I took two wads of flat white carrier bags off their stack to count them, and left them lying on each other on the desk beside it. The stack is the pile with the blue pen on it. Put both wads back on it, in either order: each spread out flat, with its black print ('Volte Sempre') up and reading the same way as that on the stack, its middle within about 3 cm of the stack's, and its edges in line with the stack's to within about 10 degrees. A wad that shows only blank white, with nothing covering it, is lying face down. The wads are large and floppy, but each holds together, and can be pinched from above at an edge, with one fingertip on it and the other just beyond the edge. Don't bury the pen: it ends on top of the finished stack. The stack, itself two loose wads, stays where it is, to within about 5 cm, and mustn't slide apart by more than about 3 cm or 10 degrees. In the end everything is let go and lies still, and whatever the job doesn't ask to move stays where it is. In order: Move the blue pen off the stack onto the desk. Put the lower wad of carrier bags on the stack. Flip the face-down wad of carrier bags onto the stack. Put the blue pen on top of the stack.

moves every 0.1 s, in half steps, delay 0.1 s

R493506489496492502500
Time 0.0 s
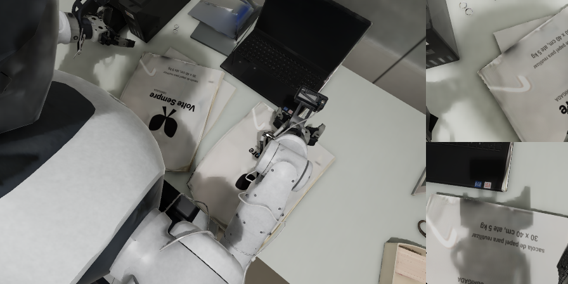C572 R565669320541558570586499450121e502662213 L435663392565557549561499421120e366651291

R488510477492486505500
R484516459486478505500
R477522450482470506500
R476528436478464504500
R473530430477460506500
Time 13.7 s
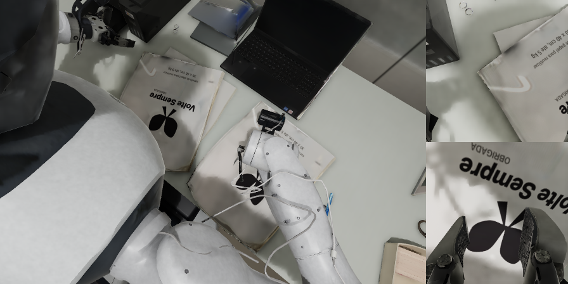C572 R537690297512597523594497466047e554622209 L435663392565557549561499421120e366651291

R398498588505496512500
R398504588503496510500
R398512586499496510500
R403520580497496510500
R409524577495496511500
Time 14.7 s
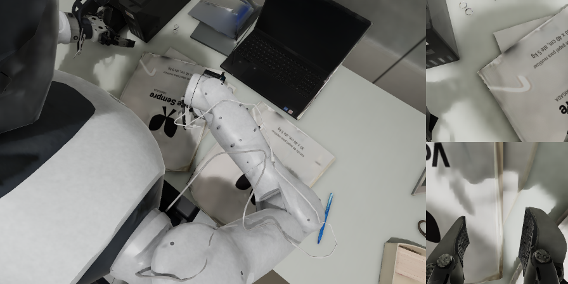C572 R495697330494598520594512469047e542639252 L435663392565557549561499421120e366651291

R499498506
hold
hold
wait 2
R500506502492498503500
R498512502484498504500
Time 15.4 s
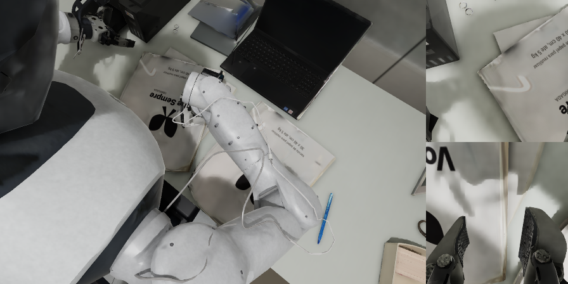C572 R494697331494598519595512470047e541639254 L435663392565557549561499421120e366651291

R500522504480498504500
R498532504478496506500e494478543
R500542502484498504500e497482530
R509544505494500499500
R502534500
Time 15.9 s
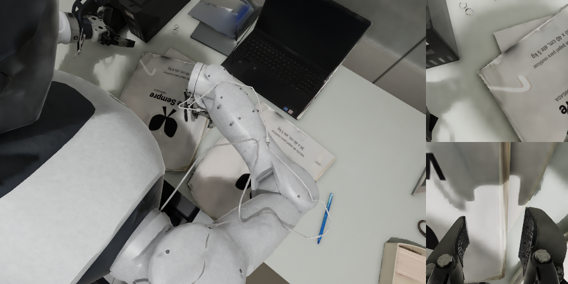C572 R494705332490599505595511470047e539637261 L435663392565557549561499421120e366651291

R498522496
R496516496e503492506
R496514496e505488508
R504508498
R504504500
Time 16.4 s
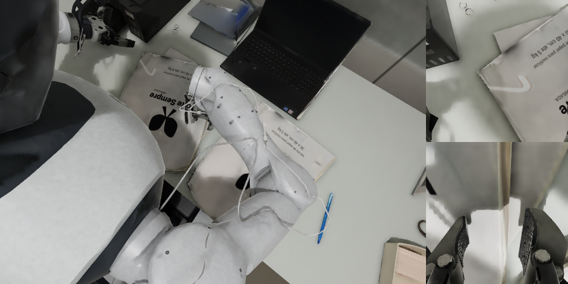C572 R493710332490599504595511470047e538637262 L435663392565557549561499421120e366651291

R504502500
R504502498
R504502498
R502502498
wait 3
R502500500498500500460
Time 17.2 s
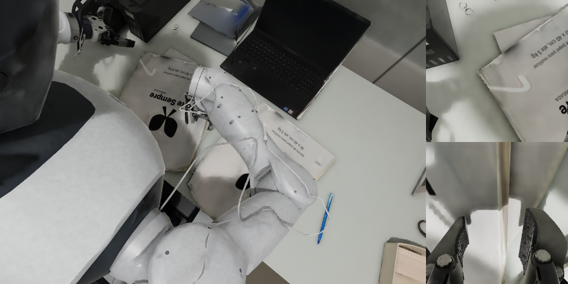C572 R494710332490599504595511470047e539636262 L435663392565557549561499421120e366651291

R502496500498500500460
R502498500500500498465
R502500498500500500483
R498500498500500500491e507490505
R498500500500500500491e507490505
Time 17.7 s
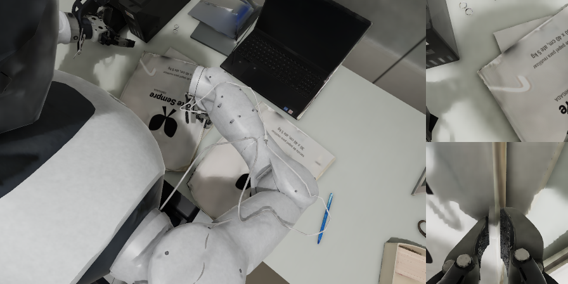C572 R494709332490599504595510469009e539636263 L435663392565557549561499421120e366651291

R498500500500500500491
hold
hold
hold
hold
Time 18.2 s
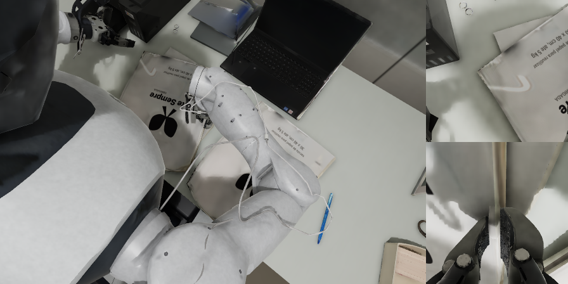C572 R494709332490599504595510469009e540635263 L435663392565557549561499421120e366651291

hold
hold
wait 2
R498480498500500504491
R498460498503500510491
R504428498506502516491
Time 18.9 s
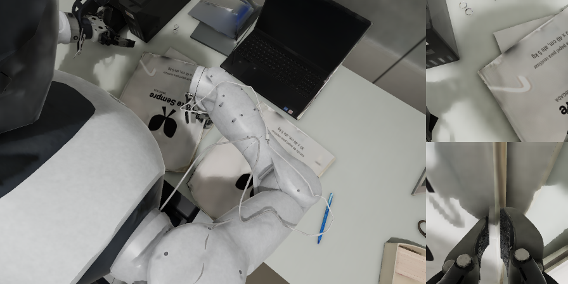C572 R494707332488599504594512469009e541634262 L435663392565557549561499421120e366651291

R510408495508504517491
R517396490510508517491
R523394486510510515491e552454459
R536398474507510511491e555444450
R551402465507510507491
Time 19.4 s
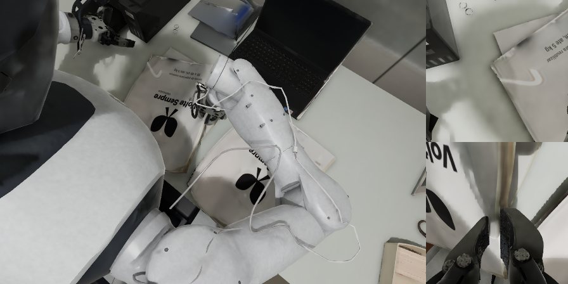C572 R496685327473596509589528465009e551627252 L435663392565557549561499421120e366651291

R561412450507512507491
R571418441507514505491
R572444439504514502491e533448402
R569464441504514500491e523448407
R578480430497514490491
